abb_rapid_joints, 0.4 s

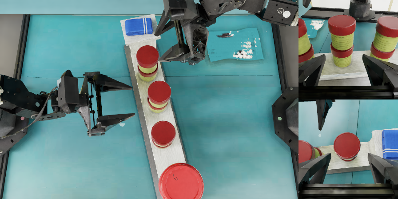R joints -27 -3 16 34 45 -54, 138 -25 241, -8 67 -73, 99 13 2, 64. L joints -2 -5 60 -13 -45 8, 17 60 177, 13 -97 -19, -99 -13 0, 63. Camera -166 1 797, 29 1 -96, 0 -100 -1
T_ROB_R: MoveAbsJ [-26.8,-2.7,16.0,34.0,44.7,-53.5], vmax, fine, tool0;
T_ROB_R: g_MoveTo 63.7;
T_ROB_L: MoveAbsJ [-2.3,-5.0,60.3,-13.3,-45.2,7.6], vmax, fine, tool0;
T_ROB_L: g_MoveTo 63.4;

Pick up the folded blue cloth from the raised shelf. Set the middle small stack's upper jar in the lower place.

T_ROB_R: MoveAbsJ [-34.4,5.5,4.9,38.2,51.0,-60.1], vmax, fine, tool0;
T_ROB_R: g_MoveTo 64.6;
T_ROB_L: MoveAbsJ [-1.7,-4.2,60.4,-13.5,-45.6,7.3], vmax, fine, tool0;
T_ROB_L: g_MoveTo 64.6;
